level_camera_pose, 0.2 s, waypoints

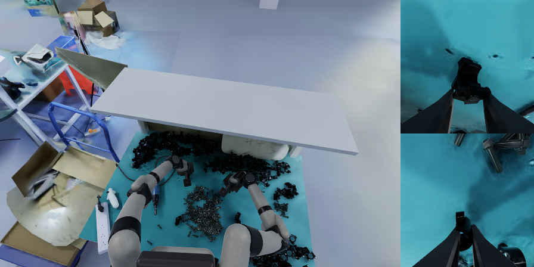R 201 1129 519, -1 100 0, -70 0 71, 13. L -72 1128 632, 7 97 24, -98 11 -16, 32. Camera 1155, 1 76 65, 100 -1 0
R550782380499600500430500571013 L482782408507597524402511484032

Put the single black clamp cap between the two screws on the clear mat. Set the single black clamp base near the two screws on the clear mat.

R550775380499600500430499571000 L480773411506596527402511483000
